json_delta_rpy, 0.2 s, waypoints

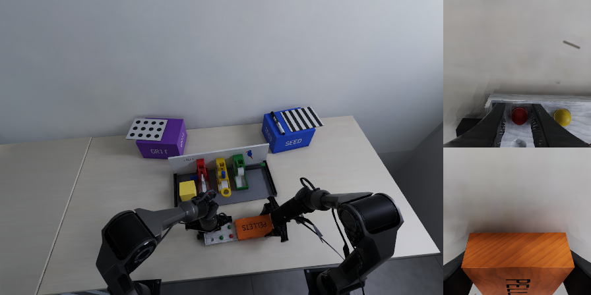R 208 -140 17, -5 50 -86, -100 -10 0, 72. L 205 71 22, 0 0 -100, 10 -99 0, 24. Camera -77 17 874, 62 -1 -79, -6 -100 -3

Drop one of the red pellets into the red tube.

{"right": {"position": {"x": 3.0, "y": 0.0, "z": 0.5}, "rotation": {"roll": -0.4, "pitch": 0.1, "yaw": -2.4}, "grip": 0.43}, "left": {"position": {"x": -1.1, "y": 0.3, "z": -2.6}, "rotation": {"roll": -0.4, "pitch": 0.2, "yaw": -0.2}, "grip": 0.12}}
